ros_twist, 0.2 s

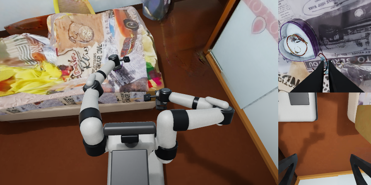R 294 -180 118, -4 0 -100, 100 -2 -4, 89. L 612 120 86, 18 -2 -98, -94 -30 -16, 7. Camera -156 -25 1171, 45 -2 -89, -3 -100 0

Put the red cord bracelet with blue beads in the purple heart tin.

right_twist: {linear: {x: 0.000, y: 0.000, z: 0.000}, angular: {x: 0.00, y: 0.00, z: 0.00}}
right_gripper: {position: 0.090}
left_twist: {linear: {x: 0.091, y: 0.005, z: 0.000}, angular: {x: 0.17, y: -0.48, z: -0.43}}
left_gripper: {position: 0.001}
